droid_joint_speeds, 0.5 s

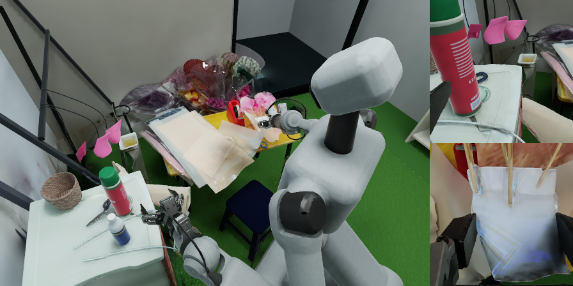R joints -81 49 31 129 82 -29 74, 414 -405 163, 58 -40 -71, -56 -83 1, 63. L joints 98 -62 -72 -134 -39 32 25, 422 342 349, 94 -23 -27, -24 -97 -3, 100. Camera -47 593 1135, 43 -54 -73, -78 -63 0

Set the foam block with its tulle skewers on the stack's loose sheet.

[0.30, -0.15, -0.40, -0.04, 0.05, 0.03, -0.06, 0.78, 0.00, 0.00, 0.00, 0.00, 0.00, 0.00, 0.00, 0.00]
